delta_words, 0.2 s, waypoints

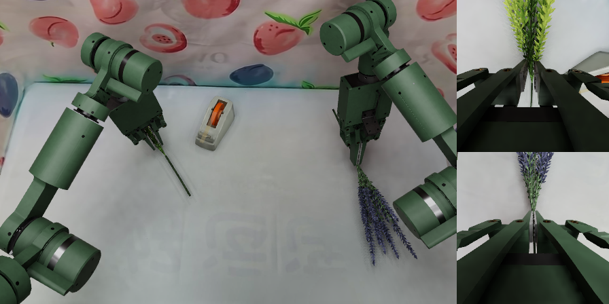R 278 861 432, 10 95 -28, -97 3 -24, 1. L -168 884 484, 11 99 7, 83 -13 54, 11. Camera 921, 0 89 46, 100 0 0

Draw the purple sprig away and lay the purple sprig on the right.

R down 20 away 5 ccw 1 close 1 L left 20 up 10 near 10 cw 15 tipleft 2 close 11
